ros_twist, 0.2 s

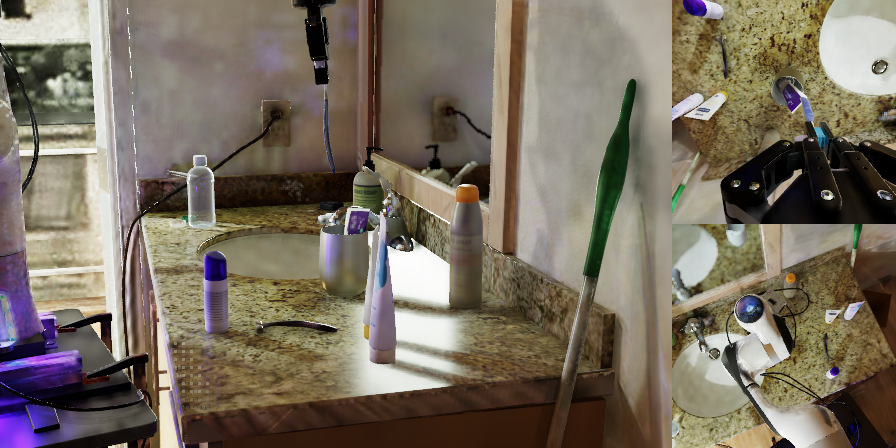R 530 -112 361, 4 -12 -99, 50 86 -9, 11. Camera -118 -1457 450, 44 87 -22, 89 -45 0

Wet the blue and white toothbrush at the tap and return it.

twist: {linear: {x: -0.024, y: -0.069, z: -0.040}, angular: {x: -0.04, y: -0.02, z: -0.01}}
gripper: {position: 0.000}
